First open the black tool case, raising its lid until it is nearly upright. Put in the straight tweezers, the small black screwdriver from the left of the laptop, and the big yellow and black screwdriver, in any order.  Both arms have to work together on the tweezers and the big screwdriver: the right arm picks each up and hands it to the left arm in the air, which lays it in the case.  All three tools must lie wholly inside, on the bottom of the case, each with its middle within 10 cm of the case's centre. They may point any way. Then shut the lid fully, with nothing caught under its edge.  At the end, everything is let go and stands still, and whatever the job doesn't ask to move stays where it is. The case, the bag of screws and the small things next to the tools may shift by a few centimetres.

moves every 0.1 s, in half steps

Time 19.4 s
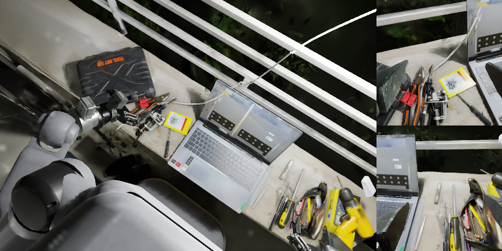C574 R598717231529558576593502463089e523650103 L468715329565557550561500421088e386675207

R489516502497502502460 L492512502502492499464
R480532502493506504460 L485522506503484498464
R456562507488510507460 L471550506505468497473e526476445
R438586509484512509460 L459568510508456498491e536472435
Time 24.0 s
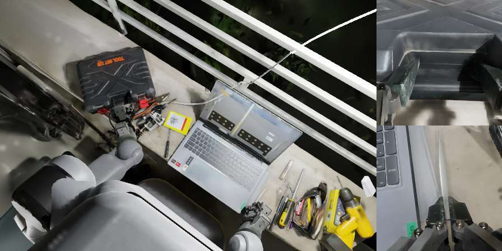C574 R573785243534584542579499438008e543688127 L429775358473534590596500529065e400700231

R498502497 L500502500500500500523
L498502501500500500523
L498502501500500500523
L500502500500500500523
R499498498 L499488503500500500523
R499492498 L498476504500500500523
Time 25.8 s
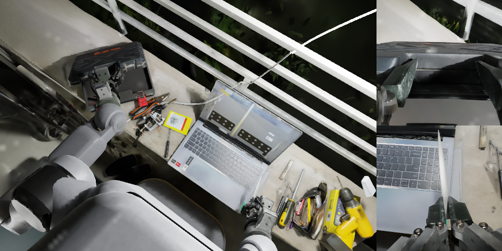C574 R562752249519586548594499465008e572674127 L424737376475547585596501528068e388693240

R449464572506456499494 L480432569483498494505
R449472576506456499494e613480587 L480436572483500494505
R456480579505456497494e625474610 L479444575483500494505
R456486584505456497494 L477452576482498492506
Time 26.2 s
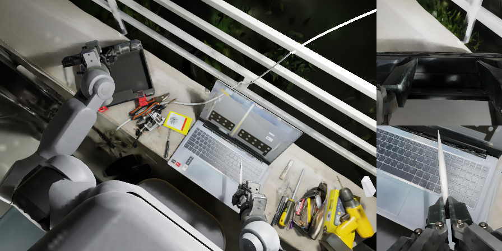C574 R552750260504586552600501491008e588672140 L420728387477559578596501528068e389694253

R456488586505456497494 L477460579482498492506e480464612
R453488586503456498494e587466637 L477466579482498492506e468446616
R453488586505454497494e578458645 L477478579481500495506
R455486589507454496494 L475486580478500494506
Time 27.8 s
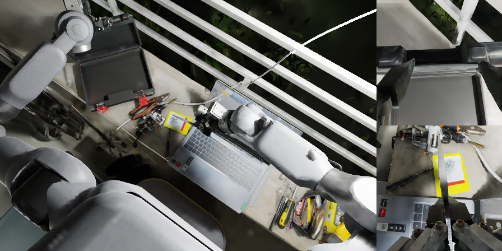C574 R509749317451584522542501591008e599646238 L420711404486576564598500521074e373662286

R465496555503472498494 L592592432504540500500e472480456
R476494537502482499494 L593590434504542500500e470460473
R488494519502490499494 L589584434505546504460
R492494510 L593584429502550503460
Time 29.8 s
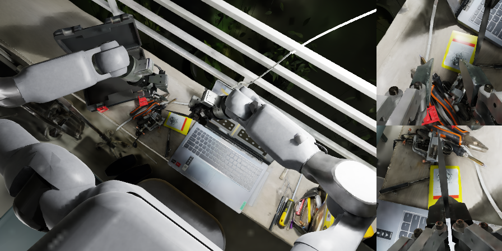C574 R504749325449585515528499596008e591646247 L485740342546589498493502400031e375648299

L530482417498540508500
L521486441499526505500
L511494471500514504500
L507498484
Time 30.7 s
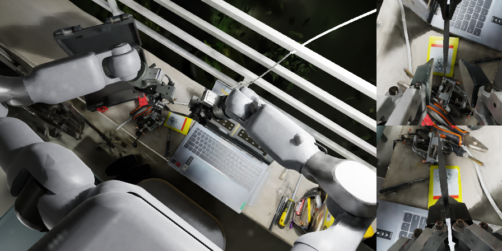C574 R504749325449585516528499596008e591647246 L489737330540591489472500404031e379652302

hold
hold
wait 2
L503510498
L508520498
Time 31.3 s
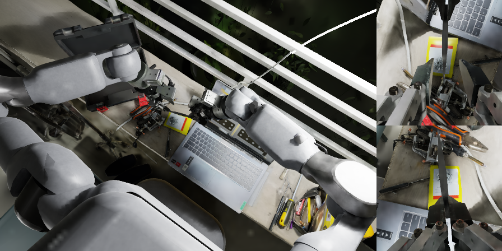C574 R504749325449585516528499596008e591647246 L490738329540591488471500404031e379653302

L519544493
L526560496
L524554493
L518540499
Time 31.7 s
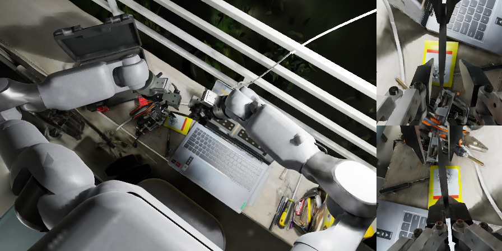C574 R504749325449585516528499596008e591647246 L493747327540591488471500404031e383660302

L512524505
L509514504
L506506506500500500469
L503502505500500500469e502492508
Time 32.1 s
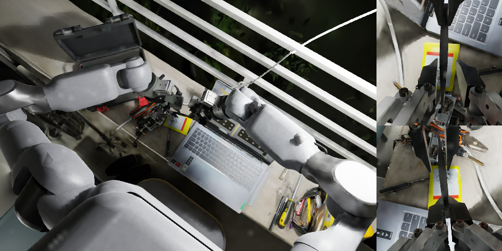C574 R504749325449585515528499596008e591647246 L495751327540591488471500404015e384663302

L500500504500500500478e500490507
L499500503500500500493
L501500502500500500493
L501500502500500500493
R501500502500500500529
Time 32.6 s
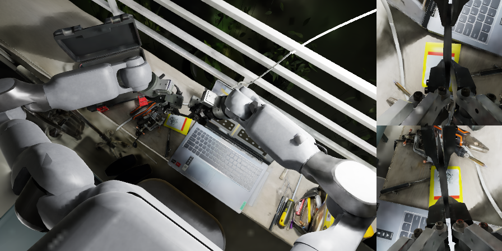C574 R504749325449585515528499596009e591646246 L495751327540591488471500404008e384662303

R500500500500500500529
R512482497500500500525 L483510510503498505493
R521464492500500500509 L468518521504496511493
R548442472501508502511 L435528547505488520493
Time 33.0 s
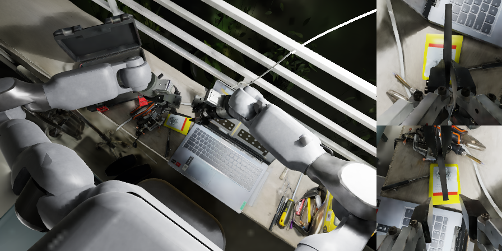C574 R508745324449585516529499596035e595644242 L491753330535593490473500404008e384661303

R566428450502516503510 L414532567506484522493
R578456419504528502508 L405522588505478516493
R572486402505538504500 L410510595502476508493
R564508379503540505500 L408504605502474503493
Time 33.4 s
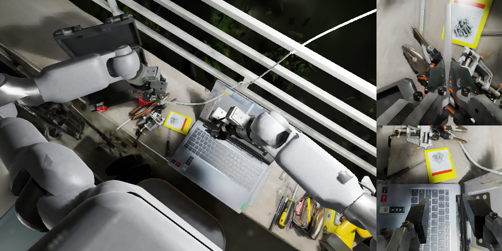C574 R524738310454583531550496586043e609642219 L474756346528596496487499401008e381656303

R563512377503540505500 L408502605501474502493
R559510380502542508500 L408502605501474502493
R560512381502542508500 L407500603501474502493
R561514383504542507500 L406500601501472502493
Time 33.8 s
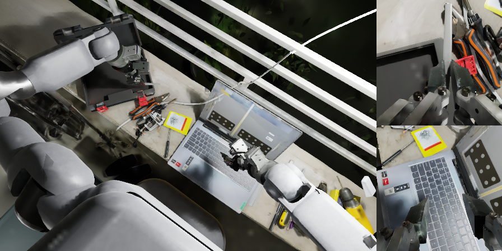C574 R537740291462581545572495570043e616644190 L459757363528596500502499400008e380653303

R563514382504544507500 L408498605501472502493
R563516377501544506500 L411500605501474502493
R564516379501544506500 L413502604503474501493
R563516382501544506500 L424528588502476499493
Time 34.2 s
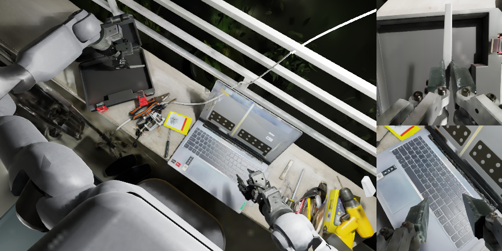C574 R554743268479577560592494540043e611637156 L440758385527596506521500402008e383655305

R565518381501544506500 L435552575500480500493
R566520383501544506500 L463582540498488501493
R567524382501544506500 L481592518501494502493
R567530384500544504500 L492588502
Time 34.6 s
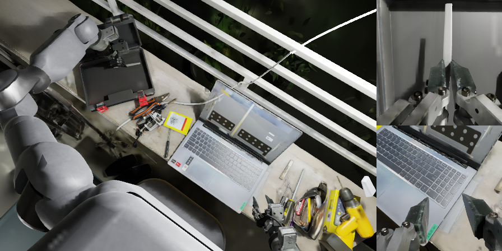C574 R569746247496574567600497509043e603627138 L434773392526596508527500404008e390665307

R569540385500546504500 L492576502
R570550390500548504500 L494546506e528534500
R571560391498548504500 L496526505e518522499
R566568399497546502500 L499510503499498498515
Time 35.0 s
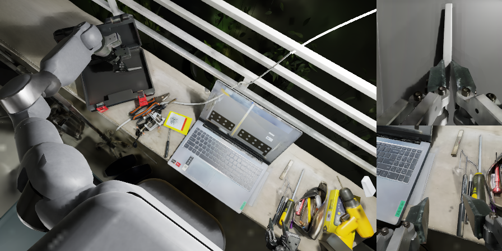C574 R585755227519573565597499474043e600624135 L434782392526596508528500404009e395670308

R561574406498546501500 L496508500500498500515
R541562432499532503500 L499502503500498500512
R523548452497520502500
R511524480498510501500
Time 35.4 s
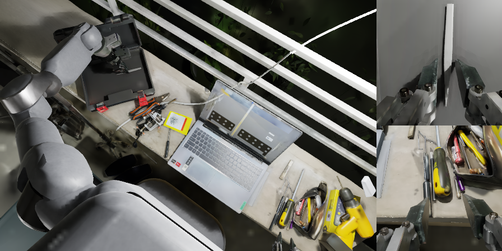C574 R594765215532574559589499454043e603629139 L434782392526596508528500404021e396671308

R497510495
R496502500e496502493
R497502502
R497502499
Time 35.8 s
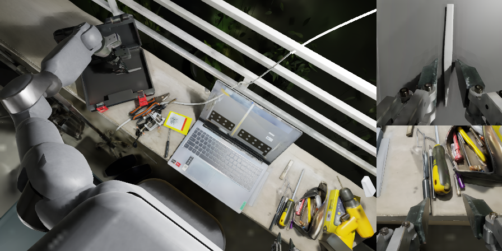C574 R593766214532574559588499453043e603630139 L434782392526596508529500404021e396671308

hold
hold
hold
hold
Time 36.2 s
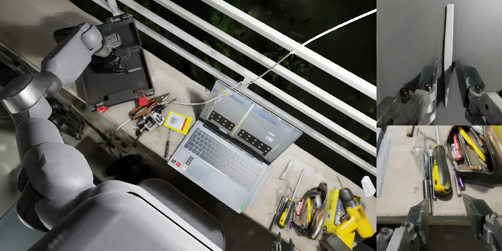C574 R593765215532574559588499453043e603630139 L434782392526596508529500404021e396671308

hold
hold
L500482500
L500464500
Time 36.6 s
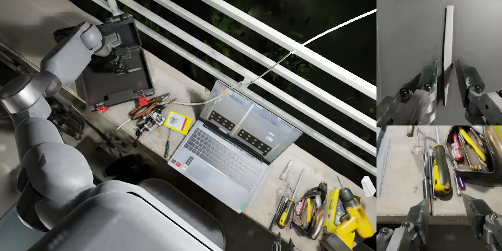C574 R593766215532574559588499453043e603630139 L434780392526596508529500404021e394669307

L501424497
L501398495
L521392476503496498509
L539404452502488496509
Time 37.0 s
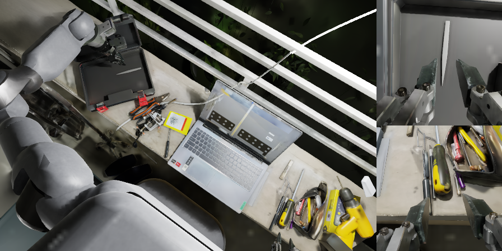C574 R593766214532574559588499453043e603630139 L435761391526596510535500406026e384659304

L560442416502482496507
L571470403504476495500
L576492384500476496500
L572496386501474497500
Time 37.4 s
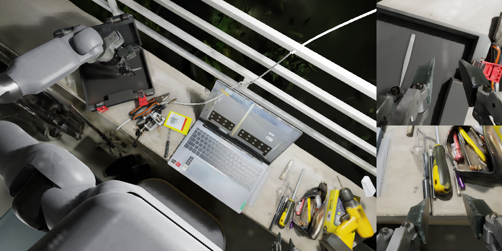C574 R593766214532574559588499453043e603630139 L449754375528594519554501416030e374649297

L562502385500472500500
L568512370497472499500
L567512373496472500500
L566506380496470498500e499524491
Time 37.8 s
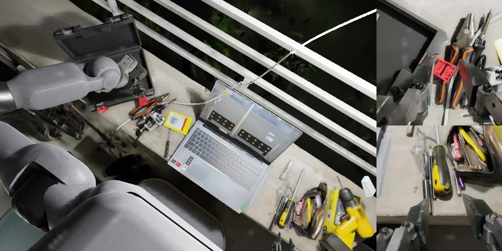C574 R593766214532574559588499453043e603630139 L460755354523594525573501431030e372645296

L561510378495468499500e507542491
L555516377492468502500
L558516378491466501500
L556516382491466501500e529596478
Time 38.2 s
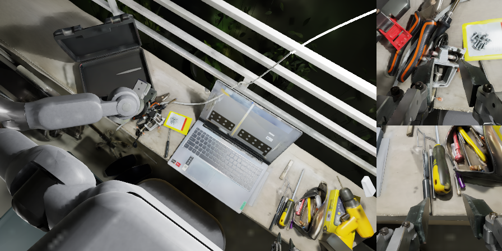C574 R593766214532574559588499453043e603630139 L470759331514596525588500453030e375660291

L551520382488464503500e539596479
L549520381488464503500
L546520385488464503500
L543522384488464503500
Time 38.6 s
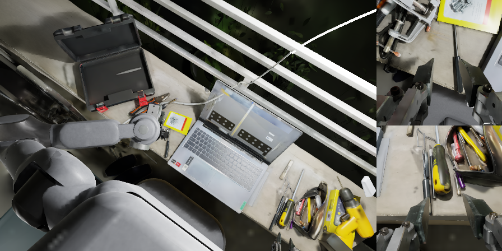C574 R593766214532574559588499453043e603630139 L478763309504598521598500479030e384679285

L534516415489474502500
L522512438492484502500e530534492
L507506473498492501500e513508506
L504502491
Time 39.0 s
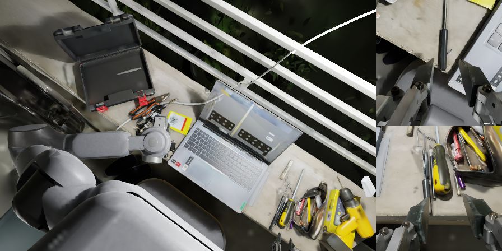C574 R593766214532574559588499453043e603630139 L482766299502599517599500490030e390688282

hold
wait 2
R503508510 L498516501
R507518517 L499532503
R515536542 L495566507
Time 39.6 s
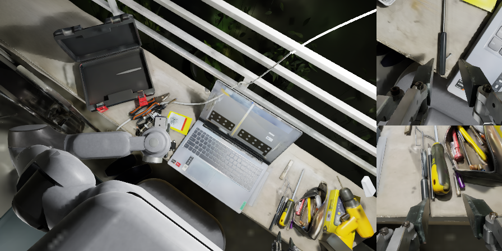C574 R594768216532575558588499453043e604633141 L483769300503598518599499490030e390688282

R523550559 L496590509e512512500
R527552565 L490584506e513510502
R525550559502500499500 L493562509
R519538544 L499536505
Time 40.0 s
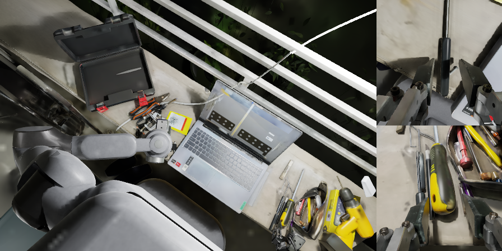C574 R599779226532575558588499453043e607643148 L482783302502598517599500490030e392689281

R511528535 L498522504
R508518521e496522505 L498508501
R505512516e496518500
R501506506500500500474 L502502499498500501470
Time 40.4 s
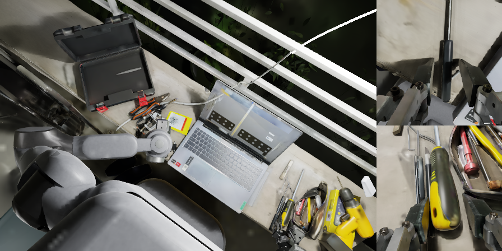C574 R601782229533574559588499453040e607646150 L482785302502599517599500490026e392690281

R498504504500500500474 L502502499498500501470e503496512
R498502504501500502479 L500502500500500500479e503496512
R498502504500500500484 L497502502501500502491
R498502504500500500484 L499500498500500500491
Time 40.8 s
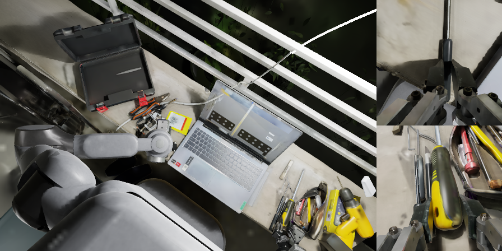C574 R601782230532574559588499453034e607647150 L482785302502599517599500490010e393689282

R498502504500500500484 L499500498500500500491
R498502504
R498502504
R498502504
R498502504
R498502504
R498502504
R498502504
R498502504
R498502504
R498492504 L495500491
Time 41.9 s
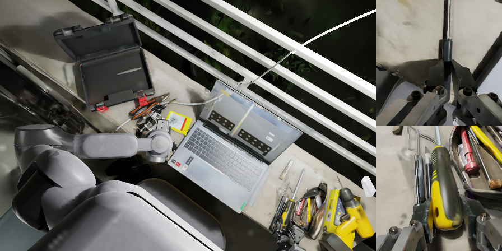C574 R601782230532574559588499453033e607647150 L482785302502598517599500490010e393689283

R498484504 L488500484
R498450504 L476498468
R500422507 L466494455
R502390511 L475444461
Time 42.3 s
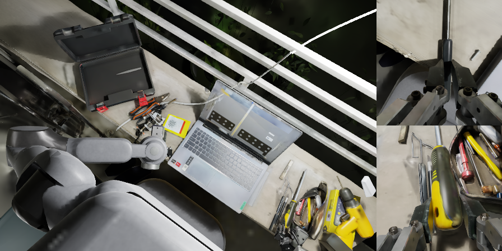C574 R601772229532575557588498453033e605638145 L477783295501599517599501490010e388686282

R500374512 L490394478
R478372527504488500490 L500372516504510495491
R457378541504476500490 L493378536508518493491
R435408563504462500490 L479416579517534493491
